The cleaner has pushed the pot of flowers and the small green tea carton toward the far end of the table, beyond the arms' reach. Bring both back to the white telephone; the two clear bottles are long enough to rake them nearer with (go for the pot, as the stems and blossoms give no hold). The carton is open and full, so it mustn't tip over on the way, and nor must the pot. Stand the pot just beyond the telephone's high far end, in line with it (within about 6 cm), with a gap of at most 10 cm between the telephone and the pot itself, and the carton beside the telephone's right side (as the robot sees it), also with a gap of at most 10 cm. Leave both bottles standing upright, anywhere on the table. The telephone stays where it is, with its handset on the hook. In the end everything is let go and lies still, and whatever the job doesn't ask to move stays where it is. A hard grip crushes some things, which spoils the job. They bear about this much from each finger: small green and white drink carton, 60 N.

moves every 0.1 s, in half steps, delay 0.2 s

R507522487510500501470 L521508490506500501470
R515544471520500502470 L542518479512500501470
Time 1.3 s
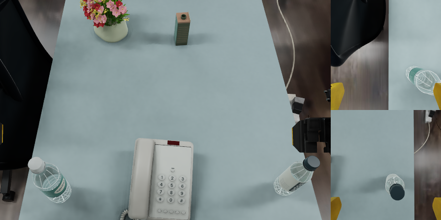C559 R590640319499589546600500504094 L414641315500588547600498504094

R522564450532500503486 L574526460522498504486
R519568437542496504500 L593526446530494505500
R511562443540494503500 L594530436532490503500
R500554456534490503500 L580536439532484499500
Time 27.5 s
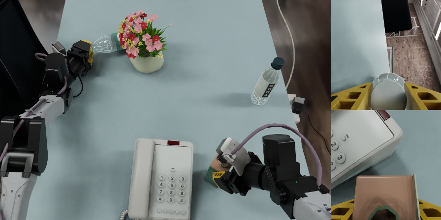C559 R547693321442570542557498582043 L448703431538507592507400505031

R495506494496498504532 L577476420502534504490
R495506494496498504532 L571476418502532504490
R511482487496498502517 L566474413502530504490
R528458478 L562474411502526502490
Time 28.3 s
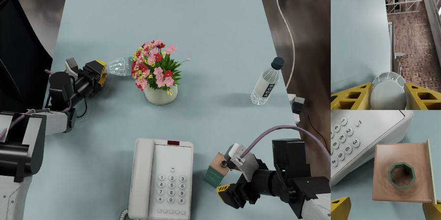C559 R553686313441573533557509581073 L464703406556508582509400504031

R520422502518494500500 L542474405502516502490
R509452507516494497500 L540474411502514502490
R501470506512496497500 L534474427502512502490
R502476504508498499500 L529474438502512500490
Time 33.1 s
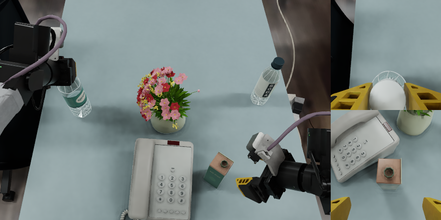C559 R557671313440570539555501584073 L443661372504573568600495500031

L478520496497492508490
L478518498497492508490
L478518496495492508490
L478518496495492508490
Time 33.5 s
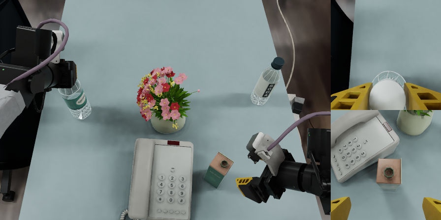C559 R557671313440570539555501584073 L443662372504573568600495500031

L482518498497492506533
L486514499497494506533
L490508499498496504526
L494504501
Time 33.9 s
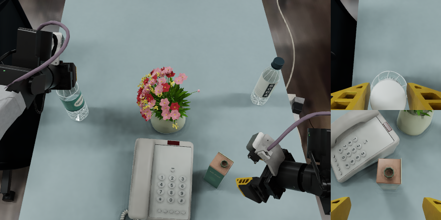C559 R557671313440570539555501584073 L442664371500574567600498502050

L498504502
hold
hold
L501488488
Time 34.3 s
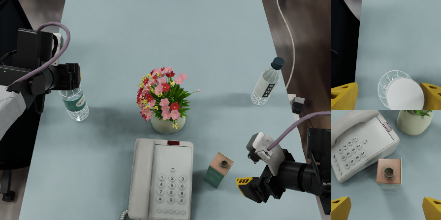C559 R557671313440570539555501584073 L441664371498574567600499503063

L502474474
L504448458
L502422448506500497500
L506418450508500497500
L508426456508500497500
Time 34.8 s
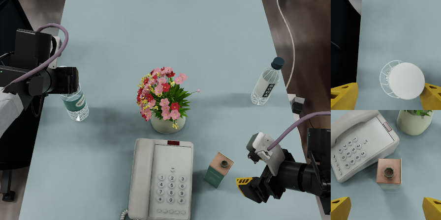C559 R557671313440570539555501584073 L440661365498577564600500503063

L508452477506500497500
L506468495506498497500
L506474503506498497500
L506476503506498497500
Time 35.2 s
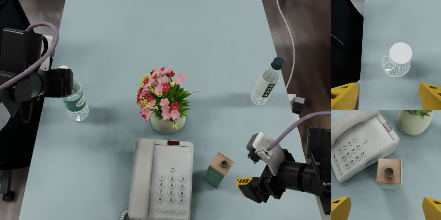C559 R557671313440570539555501584073 L440655359498576565600500503063

L508476503506498497500
L508476503506498497500
L506478503506498497500
L502484502
L500490500
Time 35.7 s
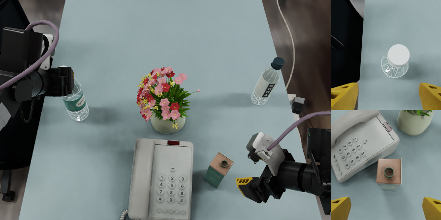C559 R557671313440570539555501584073 L441653360498575566600499503063

L500494500
hold
hold
hold
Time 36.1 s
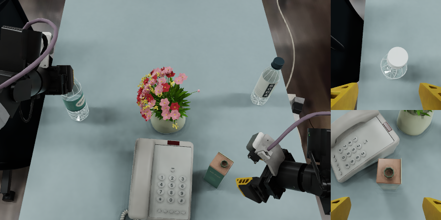C559 R557671313440570539555501584073 L441652360498574567600499504063

hold
hold
hold
hold
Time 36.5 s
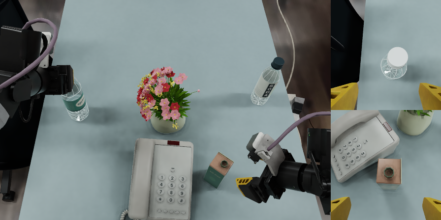C559 R557671313440570539555501584073 L441652360498574567600499504063

hold
hold
hold
hold
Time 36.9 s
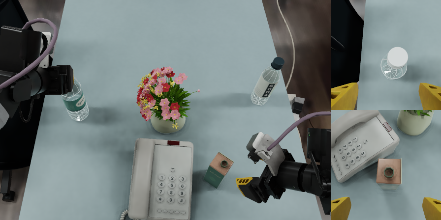C559 R557671313440570539555501584073 L441652360498574567600499504063

hold
hold
hold
hold
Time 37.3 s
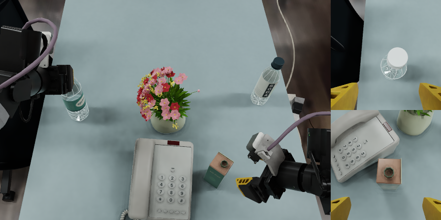C559 R557671313440570539555501584073 L441652360498574567600499504063

done
